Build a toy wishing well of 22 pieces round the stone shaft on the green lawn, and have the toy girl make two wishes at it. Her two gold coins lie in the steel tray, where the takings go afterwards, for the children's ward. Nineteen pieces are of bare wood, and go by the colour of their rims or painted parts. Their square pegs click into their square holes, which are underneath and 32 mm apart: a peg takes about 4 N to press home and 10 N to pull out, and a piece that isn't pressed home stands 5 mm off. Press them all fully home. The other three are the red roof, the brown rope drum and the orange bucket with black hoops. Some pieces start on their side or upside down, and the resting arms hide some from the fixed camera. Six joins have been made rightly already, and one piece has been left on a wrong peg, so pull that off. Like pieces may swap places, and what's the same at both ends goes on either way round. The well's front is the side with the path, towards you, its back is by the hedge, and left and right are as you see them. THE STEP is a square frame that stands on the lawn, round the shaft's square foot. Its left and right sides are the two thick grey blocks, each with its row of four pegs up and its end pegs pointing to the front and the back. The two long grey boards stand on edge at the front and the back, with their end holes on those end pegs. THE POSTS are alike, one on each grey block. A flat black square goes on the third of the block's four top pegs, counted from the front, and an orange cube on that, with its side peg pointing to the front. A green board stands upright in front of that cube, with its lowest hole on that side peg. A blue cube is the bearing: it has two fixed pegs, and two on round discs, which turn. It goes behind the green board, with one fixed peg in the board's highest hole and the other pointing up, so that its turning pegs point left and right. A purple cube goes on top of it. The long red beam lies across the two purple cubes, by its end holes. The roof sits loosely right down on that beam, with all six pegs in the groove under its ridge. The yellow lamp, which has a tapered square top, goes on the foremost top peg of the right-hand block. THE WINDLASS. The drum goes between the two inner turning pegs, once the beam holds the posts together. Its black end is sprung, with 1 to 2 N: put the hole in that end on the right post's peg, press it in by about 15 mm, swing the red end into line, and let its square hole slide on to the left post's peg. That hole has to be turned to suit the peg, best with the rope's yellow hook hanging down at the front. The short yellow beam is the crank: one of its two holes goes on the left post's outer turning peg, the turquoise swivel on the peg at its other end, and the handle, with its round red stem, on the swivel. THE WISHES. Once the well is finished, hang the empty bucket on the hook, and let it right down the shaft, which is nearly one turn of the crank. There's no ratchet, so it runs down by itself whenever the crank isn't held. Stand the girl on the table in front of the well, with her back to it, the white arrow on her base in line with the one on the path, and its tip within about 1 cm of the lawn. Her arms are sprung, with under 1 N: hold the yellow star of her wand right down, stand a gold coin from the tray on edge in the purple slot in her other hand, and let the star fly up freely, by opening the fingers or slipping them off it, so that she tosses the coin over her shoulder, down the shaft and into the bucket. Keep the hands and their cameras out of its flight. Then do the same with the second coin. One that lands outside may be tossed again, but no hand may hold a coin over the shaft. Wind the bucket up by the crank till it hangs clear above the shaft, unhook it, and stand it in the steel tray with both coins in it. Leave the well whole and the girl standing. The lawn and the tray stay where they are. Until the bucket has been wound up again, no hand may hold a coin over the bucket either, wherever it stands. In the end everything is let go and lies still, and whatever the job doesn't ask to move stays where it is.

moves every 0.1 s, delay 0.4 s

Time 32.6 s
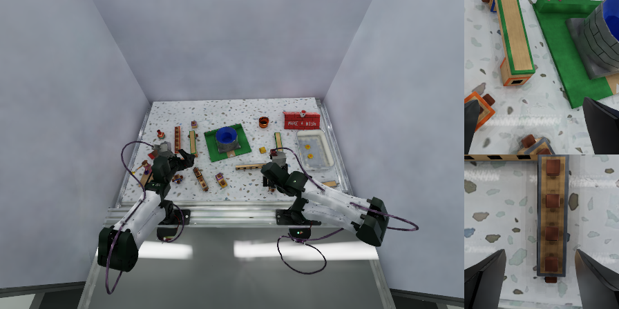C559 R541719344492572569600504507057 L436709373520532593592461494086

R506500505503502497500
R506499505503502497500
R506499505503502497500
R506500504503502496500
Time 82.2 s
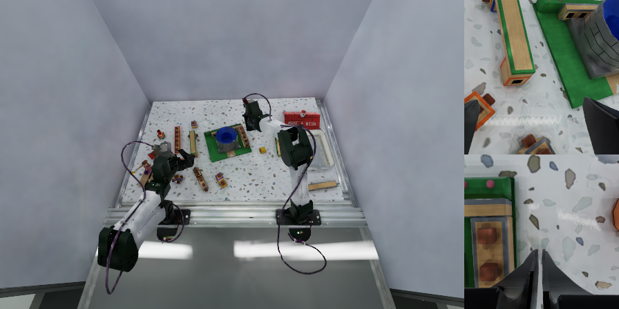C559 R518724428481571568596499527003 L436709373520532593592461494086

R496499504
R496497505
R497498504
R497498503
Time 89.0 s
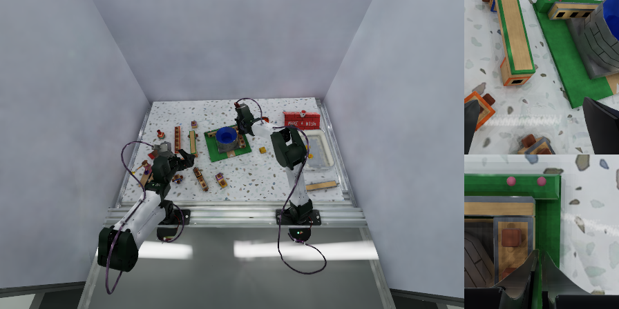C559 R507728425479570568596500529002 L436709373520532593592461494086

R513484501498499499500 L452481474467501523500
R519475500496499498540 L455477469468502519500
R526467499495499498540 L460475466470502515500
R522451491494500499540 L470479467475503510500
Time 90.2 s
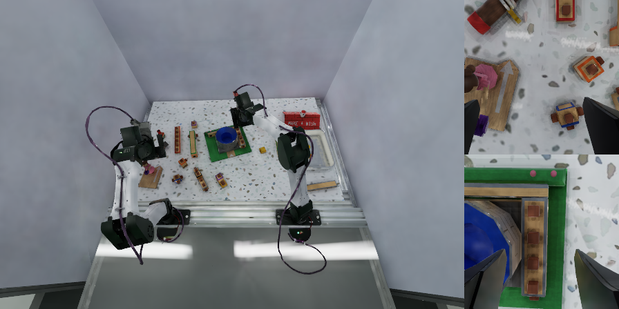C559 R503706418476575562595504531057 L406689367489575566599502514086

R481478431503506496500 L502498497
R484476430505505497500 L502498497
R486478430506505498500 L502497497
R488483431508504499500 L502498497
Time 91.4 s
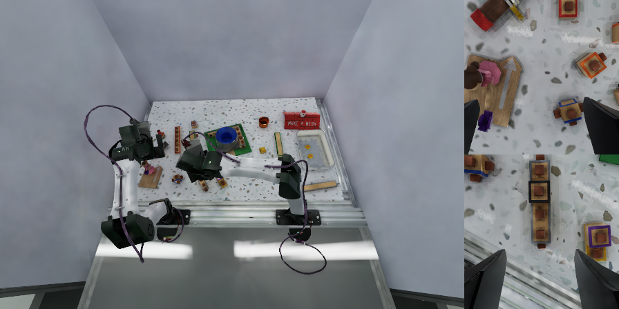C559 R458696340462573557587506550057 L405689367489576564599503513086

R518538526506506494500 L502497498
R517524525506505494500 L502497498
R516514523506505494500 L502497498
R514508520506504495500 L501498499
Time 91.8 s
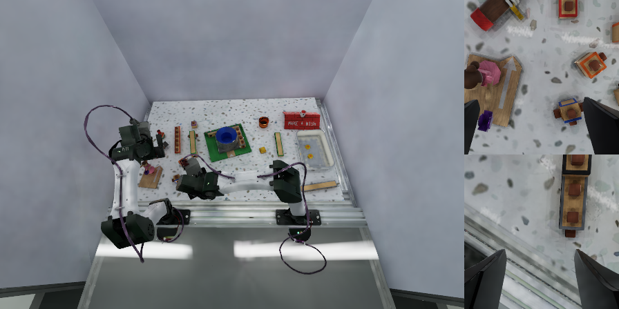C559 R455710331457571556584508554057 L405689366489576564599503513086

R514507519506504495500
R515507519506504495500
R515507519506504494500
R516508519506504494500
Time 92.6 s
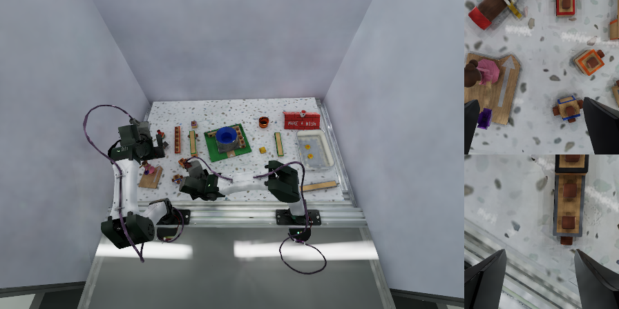C559 R455716333458571557585508552057 L406688366491576564599502512086

R516508519506504494500
R515507517505503494500
R510504512504502496500
R505501505502501498500
R503500502
R502501500
R502501500
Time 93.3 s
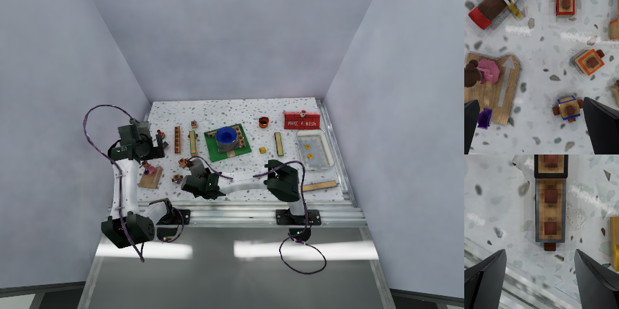C559 R458718337463570561586503550057 L406688366491576564599502512086

R502501500
R502501500
R502501500
R502501500
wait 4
R497505502
R493509504501499501500
R492516506
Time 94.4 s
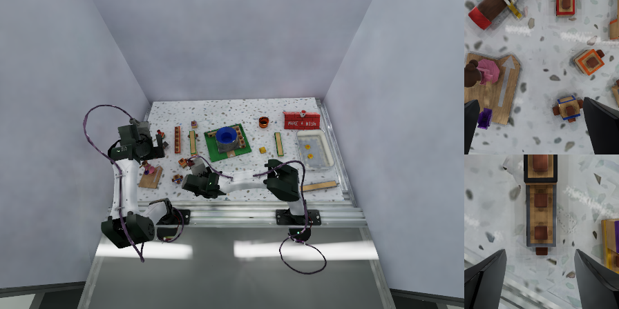C559 R459718339464570562587501549057 L406688366491576564599502512086

R491521507
R493522507
R493519507
R493515506500500501500
R493512505
R494510504
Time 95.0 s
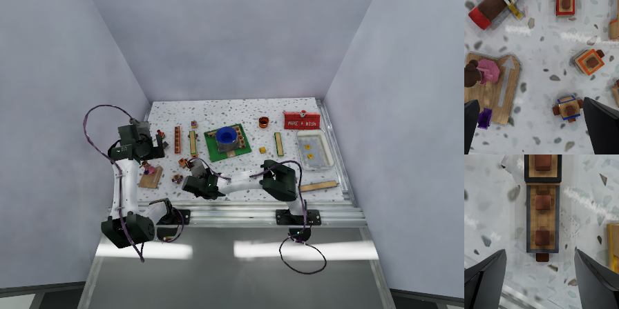C559 R458723339464570562586499550057 L406688366491576564599502512086

R496507503499500501500
R496503502
R496501501
R496500500
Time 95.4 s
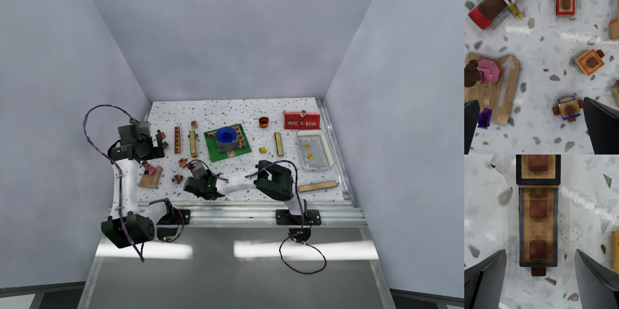C559 R458729341466570563586498550057 L406688366491576564599502512086

R496499500
R496499500
R496499500
R496499500
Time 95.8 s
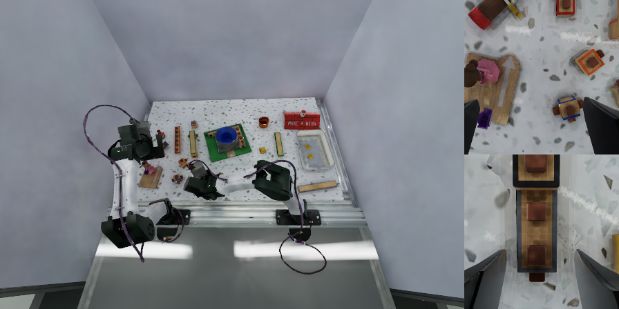C559 R458730342466570563587497550057 L406688366491576564599502512086

R496499500
R496499500
R496499500
R496499499
R495498499
R495498499
R495497499
R495497498
R495496499
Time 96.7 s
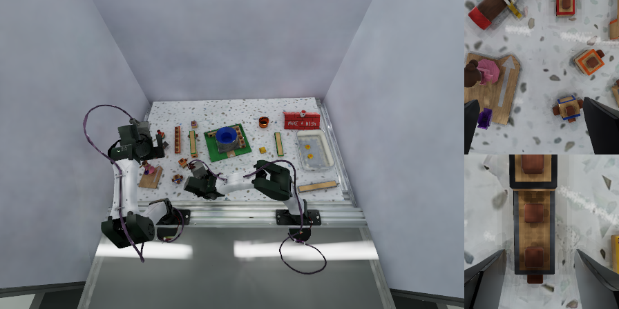C559 R458731342467570563587497550057 L406688366491576564599502512086

R495496498
R495496498
R495496498
R495496498
R495496498
R495496499
R496497499
R497498500
R498498499
R499498500
R499498500
hold
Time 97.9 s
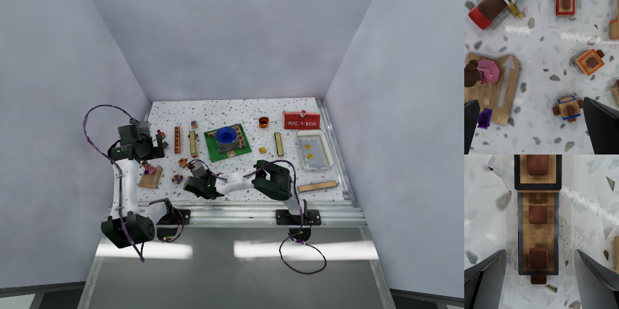C559 R458730342466570562587498550057 L406688366491576564599502512086

hold
hold
R499498500
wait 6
R499499500500500501460
R499499500500500501460
R500499500500500501460
R500499500500500500469
R500500500500500500469
R500499500500500500469
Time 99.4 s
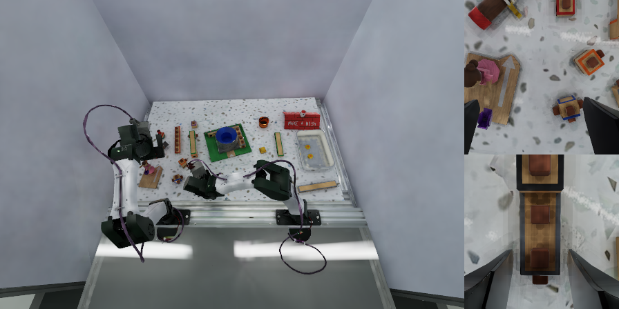C559 R457730342465570562587499550038 L406688366491576564599502512086

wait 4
R503485500500500499490
R506471500500500497490
R508454505500500496490
R511440510500501496490
R510435528501503500490
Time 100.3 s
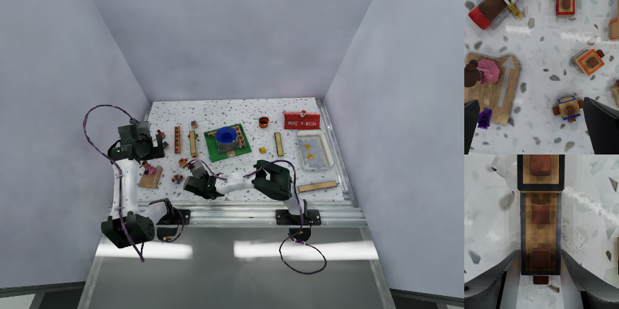C559 R457730342465571562586499550031 L406688366491576564599502512086

R508436544502506503490
R512464558502509505490
R515491564503511505490
R521519558502510502490
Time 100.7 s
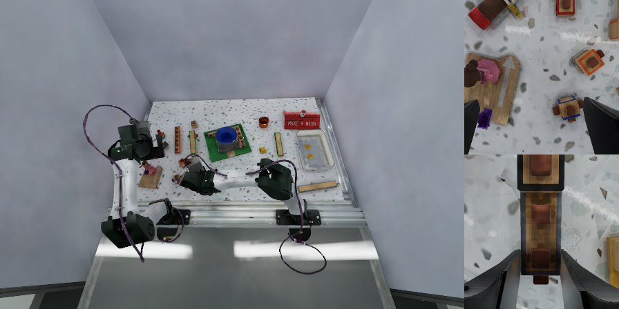C559 R456720343466571561587498550031 L406688366491576564599502512086

R521533552502509502490
R520543544501506499490
R519546540500504498490
R514542539500502497490
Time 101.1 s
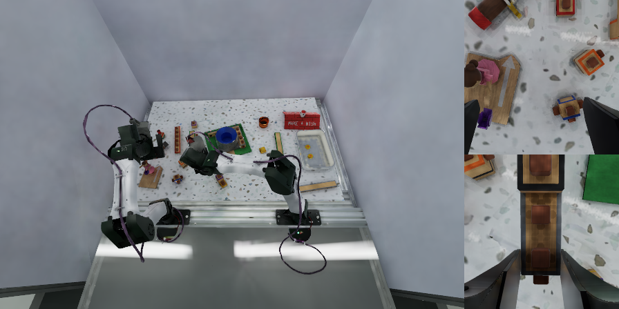C559 R458708362469568567592504539031 L406688366491576564599502512086

R512536538500500497490
R509528532500500497490
R508522527500501498490
R503513515
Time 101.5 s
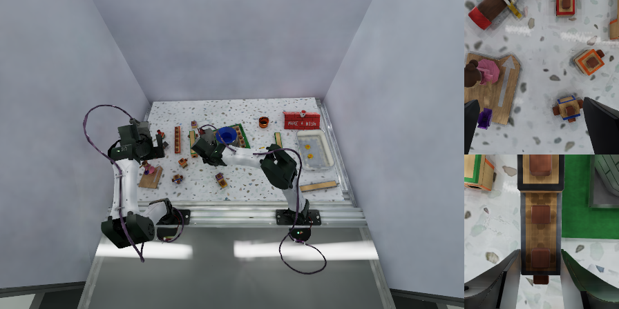C559 R466717378475567570595503530031 L406688366491576564599502512086

R498506507
R495501502
R495500502
R495500502
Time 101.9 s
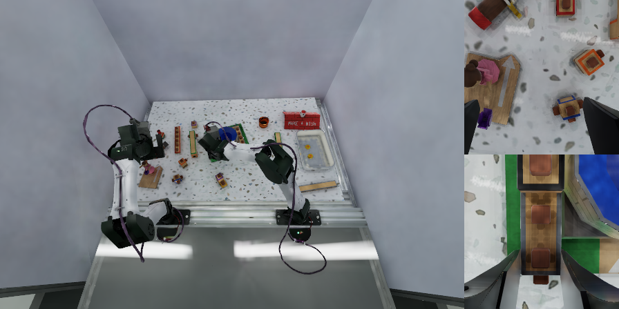C559 R471726388480569569596501527031 L406688366491576564599502512086

R496501502
R496501502
R496501502
R496501502
R496501502
R496501502
R496501502
R497501501
R497501501
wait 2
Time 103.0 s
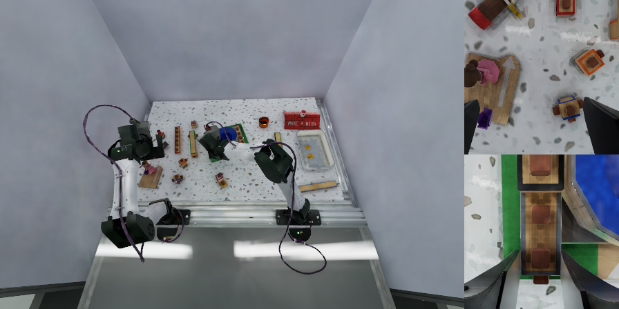C559 R471726389480569569596501528031 L406688366491576564599502512086

hold
hold
R500501499499499498490
R501501498499498497490
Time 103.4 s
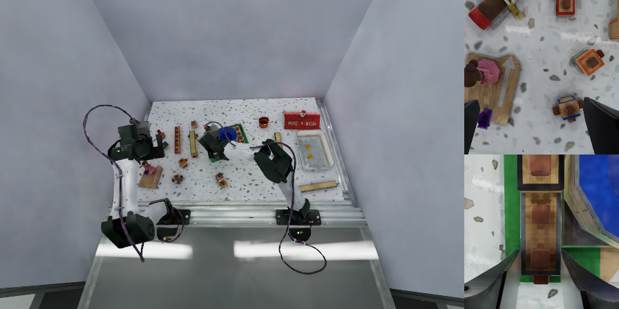C559 R470726389479569570596501528031 L406688366491576564599502512086

R502506497498498497490
R506513495498499496490
R507517495498500496490
R508518497498501496490
R505514499499501497490
R503509501500501498490
R503506501
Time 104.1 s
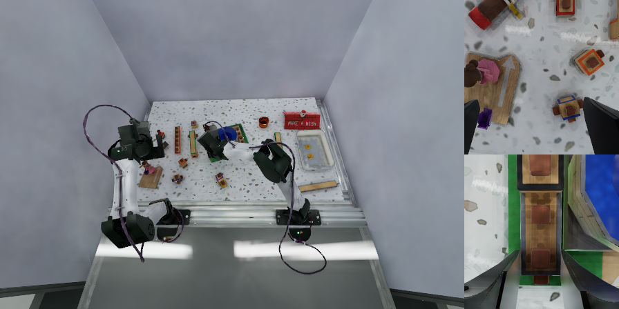C559 R469726390479568570596500529031 L406688366491576564599502512086

R503504501
R504504501
R504504501
R504504501
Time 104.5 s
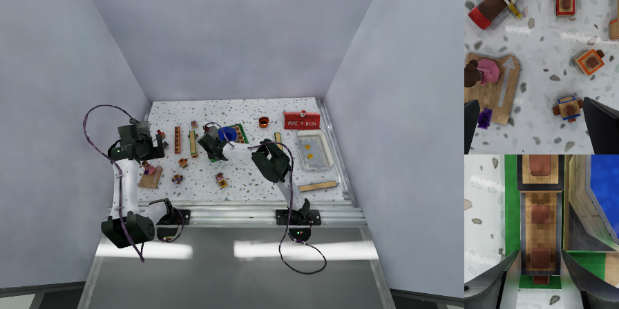C559 R469729390479569569596500529031 L406688366491576564599502512086

R504504500
R504504500
R504504500
R504504501
R504504500
R504504500
R504504500
R504504501
R504504500
R504504501
R504504500
R504504500
R504504500
R504504501
R504504500
R504504501
R504504500
R504504500
R504504500
R504504500
R504504500
R504504500
R505504501500502499490
R505504501499502498490
R504504501
R503504501
R503504502499501499490
R503503502
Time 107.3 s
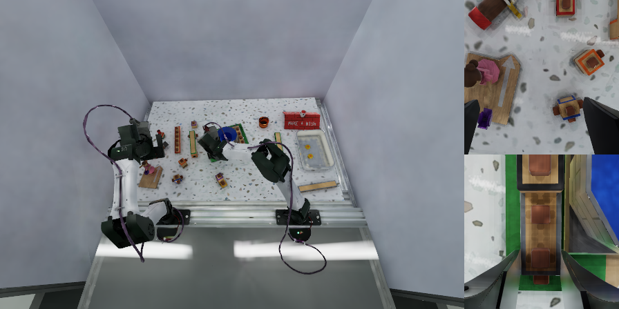C559 R469729390479569570596500529031 L406688366491576564599502512086

R502504503
R501504503
R501502505500501499490
R500501508500501500490
R500501508
R500501508
R500501507
R500501507
R500501507
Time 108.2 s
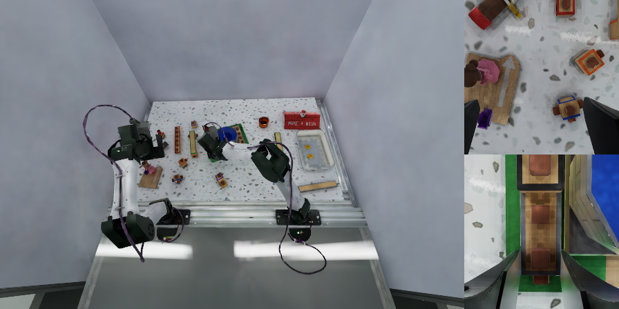C559 R469729391480569570596499529031 L406688366491576564599502512086

R500501507
R500501507
R500501507
R500501507
R500501508
R503500498
R507498488499500501490
R507499488
R508499490
R508499491
R508500491497500498490
R507502493497500498490
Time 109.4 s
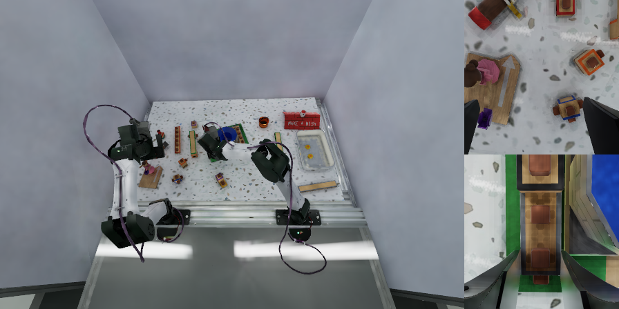C559 R469729390479568570596500529031 L406688366491576564599502512086

R506504496497500498490
R506505498497500498490
R506505500497500497490
R506505500497500498490
R505505499497500498490
R505505499497500498490
R505505499497500498490
R505505499497500498490
R505505499497500498490
R504505498497500498490
R504505498497500498490
R504505498497500498490
R504505498498500498490
R504505498
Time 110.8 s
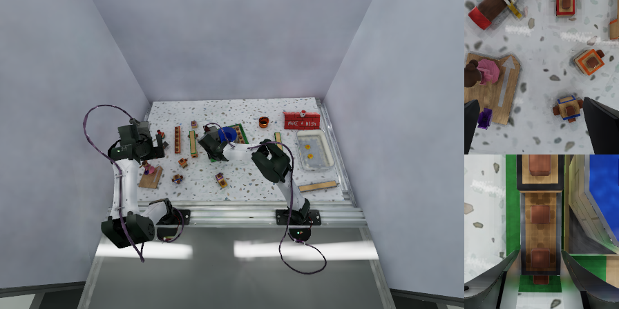C559 R469729390479567571596500529031 L406688366491576564599502512086

R504505498
R504505498
R504505498
R504505498
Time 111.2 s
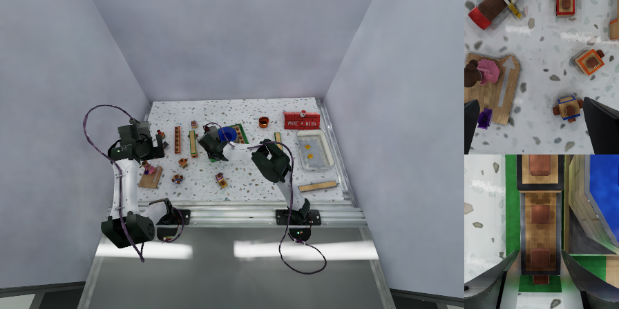C559 R469729391479568570596500529031 L406688366491576564599502512086

R504505498
R504505498
R504504498
R504505499498500498490
R505506499497501498490
R504505501
R504505502499501499490
R505504499
R507504497
R505504501
R503504504
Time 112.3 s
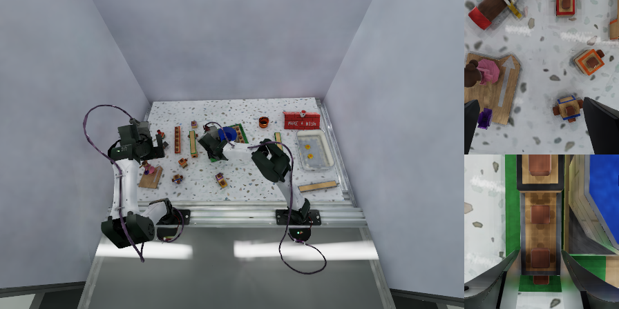C559 R469729391479569569596500529031 L406688366491576564599502512086

R503503507
R502501509502501500490
R502501509
R502501509
R502501509
R502501509
R502501509
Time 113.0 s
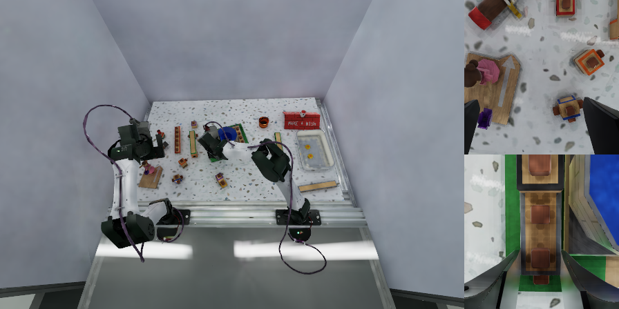C559 R469729391479569569596501529031 L406688366491576564599502512086

R502501509
R502501509
R502501509
R502501509
R502501509
R506499500501500500490
R510497491500499500490
R511497492
R511498492
R509497493
R508498492
R506499495
R504500498500500498490
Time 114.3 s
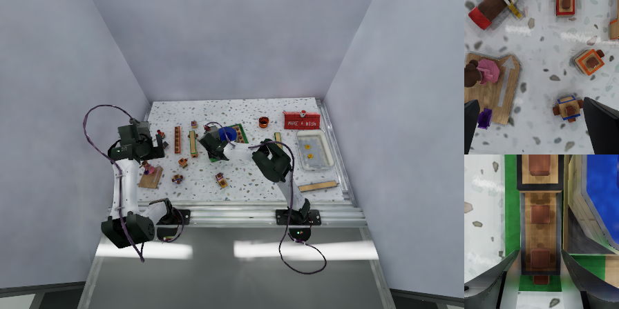C559 R470729391478569569596502529031 L406688366491576564599502512086

R505502499
R505503500500501497490
R505503500500501497490
R504504500499501497490
R504503500500501497490
R504503500500501497490
R505503500
R505503500
R505503500
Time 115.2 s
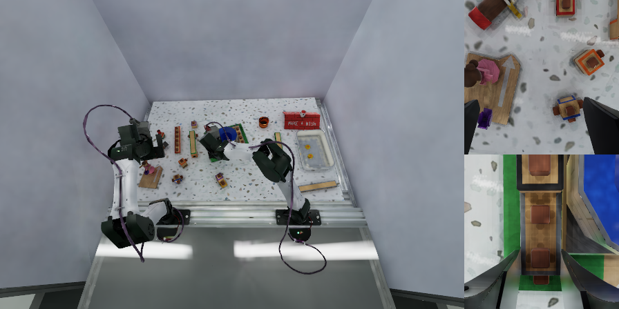C559 R470729391478569569596502529031 L406688366491576564599502512086

R505503500
R505503500
R505503500
R502504498500500497490
R500504495500500497490
R501504498500501497490
R502504501
R503507499
R505509498500501497490
R504506501501501498490
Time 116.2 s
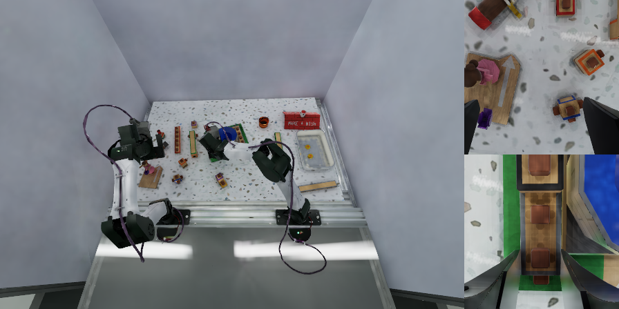C559 R470729391478569569596501529031 L406688366491576564599502512086

R502503505
R501502507502501499490
R500500510
R501500509503501500490
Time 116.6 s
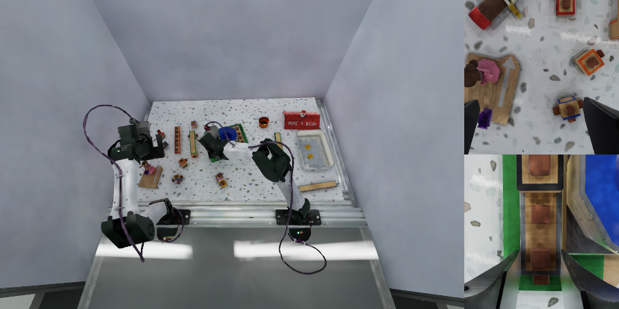C559 R470729391479570569596501529031 L406688366491576564599502512086

R501500509503501500490
R501500508503501500490
R500500507503501500490
R500500507503501500490
R500500508503501500490
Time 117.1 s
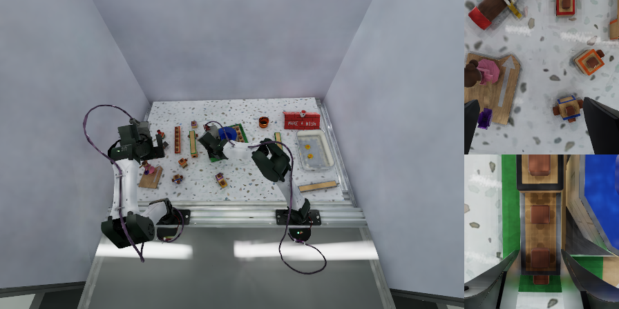C559 R470729391479570568596500529031 L406688366491576564599502512086

R500500508503501500490
R500500507503501500490
R500500508503501500490
R500500508503501500490
R501498496
R502496485
R502497485502500499490
R503498486
R503497488
R503498488
R503500491
R503502494
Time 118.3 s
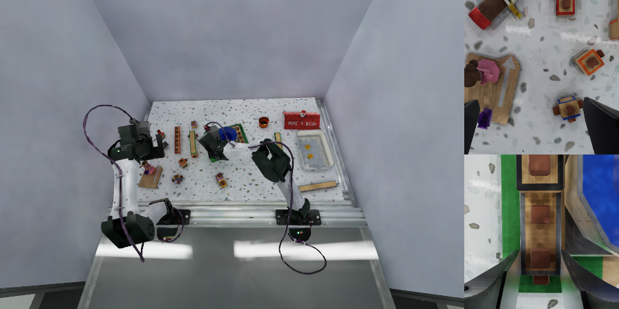C559 R470729391479568570596500528031 L406688366491576564599502512086

R503503496
R503504498
R501504497
R501504497
R501504497
R501504497
R501504497
R501504497
R501504497
R501504497
R501504497
R501504497
R502504498499499498490
R502505499498499497490
R502504500499500498490
R501503501
R503502500
R505501497
R503502500
R502503504500501498490
R501502506501501498490
R499500508502502499490
R500500508
R500500508
R499500508
R499500508
R499500508
R499500508
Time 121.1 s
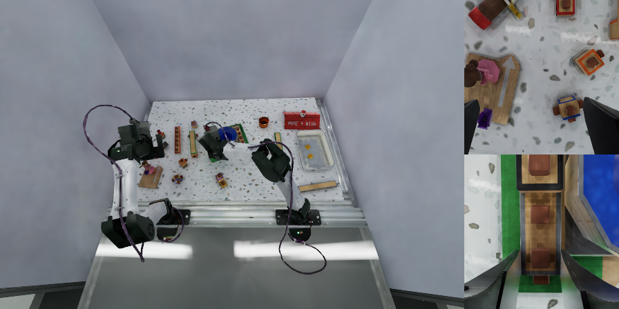C559 R470729391480569570596500528031 L406688366491576564599502512086

R499500508
R500500508
R499500508
R499500507
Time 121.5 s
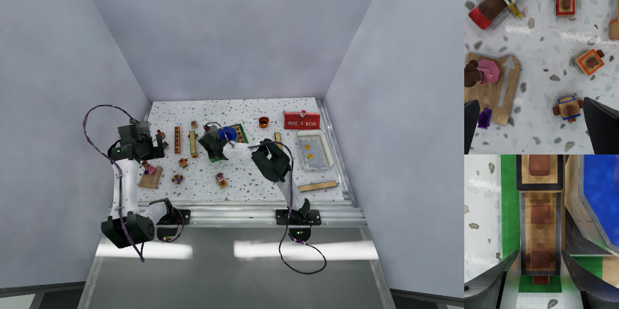C559 R470729391480569570596500528031 L406688366491576564599502512086

R501498497501501500490
R503497486500500500490
R503497486
R505498488
R503497489
R503497490
R502499492
R500502494
R501503498
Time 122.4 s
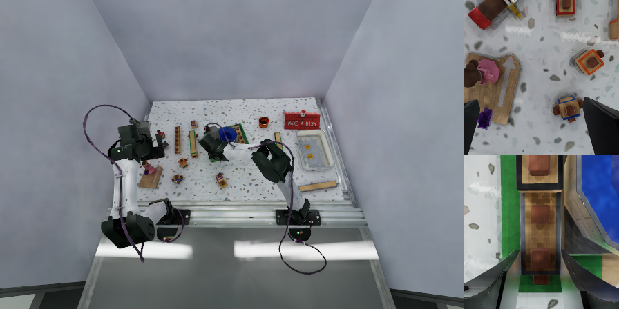C559 R470729391480567571596500527031 L406688366491576564599502512086

R502504501
R502503500
R501503499
R501504499497499498490
R501504498497499498490
R501504499
R501503499
R501503499
R501503499
R501503499
R501503499
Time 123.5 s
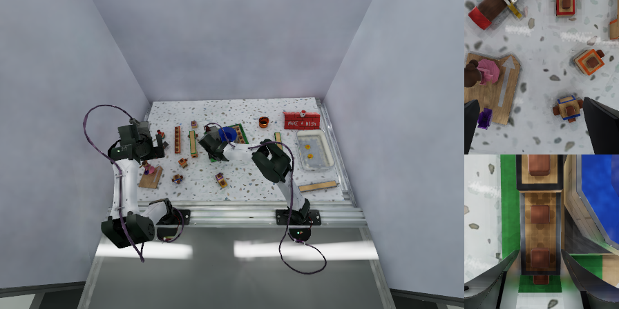C559 R470729391480567571596500527031 L406688366491576564599502512086

R500504498
R500505497497499499490
R500505499498500499490
R499504501
R501503499
R503502497
R502503500499501499490
R500504503
R500503505500502499490
R499502507
R499502507
R499502507
R499502507
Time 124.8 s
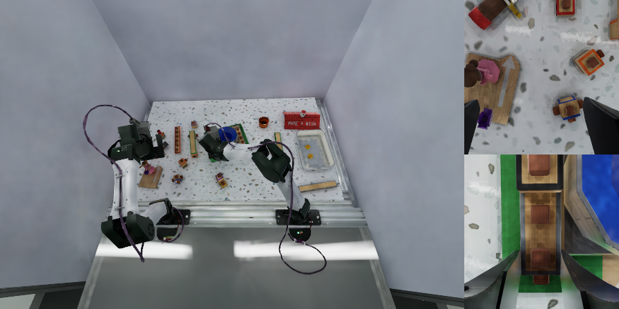C559 R470729391480567571596500527031 L406688366491576564599502512086

R499502507
R499502507
R499502507
R499502507
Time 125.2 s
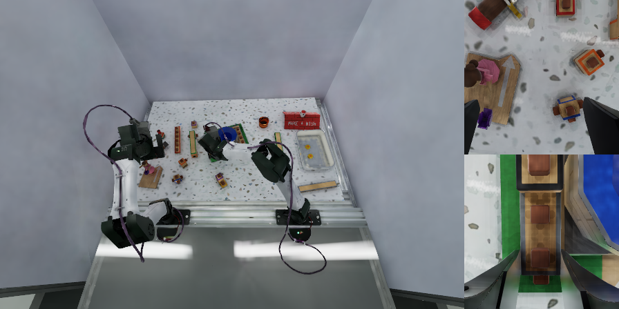C559 R470729391481568571596499527031 L406688366491576564599502512086

R499502507
R499502507
R499502507
R500500496500500502490
R500498485498498502490
R501498485
R502498487
R501498488
R501498489
R500500491
R499502493497499499490
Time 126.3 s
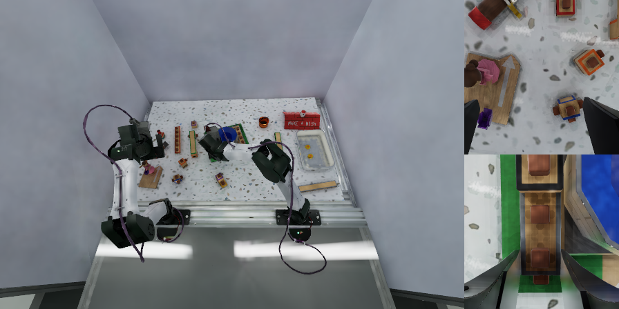C559 R470729391480567571596500527031 L406688366491576564599502512086

R500503497
R501504500
R501504500
R500504499498499499490
R500504498
R500504498
R500504498497499499490
R500504498497499498490
R500504498497499499490
R500504499
R500504498
R500504498
R500505497497499499490
R499505497497499498490
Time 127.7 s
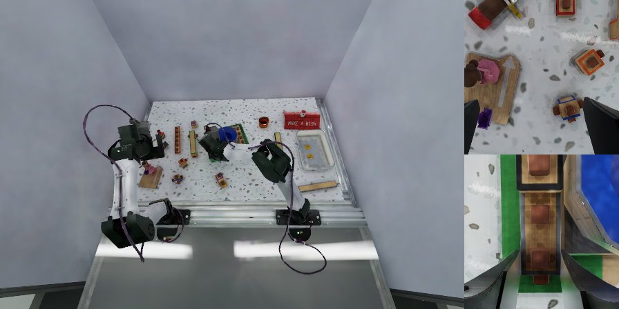C559 R470729391480567571596500527031 L406688366491576564599502512086

R499505499
R499504501499500499490
R501503499
R503502496498499500490
R502503500499500499490
R500504503499501499490
R499503505500501499490
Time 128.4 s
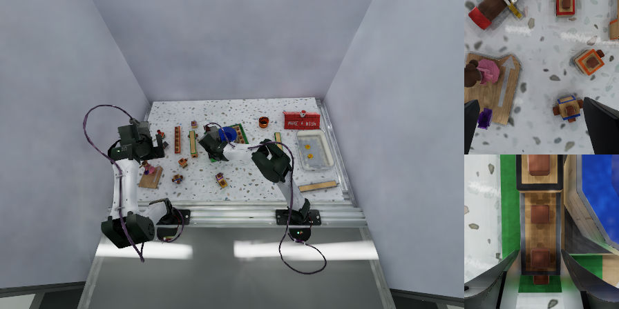C559 R470729391480567571596500527031 L406688366491576564599502512086

R498501507501502500490
R498502507
R498501507
R498501507
R498502507
R498501507
